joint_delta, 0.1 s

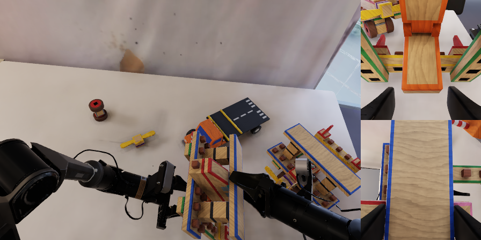R joints -6 58 -25 81 61 -33, 222 -137 240, 49 79 -36, 0 -41 -91, 63. L joints -30 112 -39 69 -61 -22, 220 -36 95, -1 -93 -36, -100 0 2, 54. Camera 2 -36 733, 60 8 -79, 13 -99 0

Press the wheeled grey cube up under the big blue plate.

R503498498490493508459 L538482511535464494501
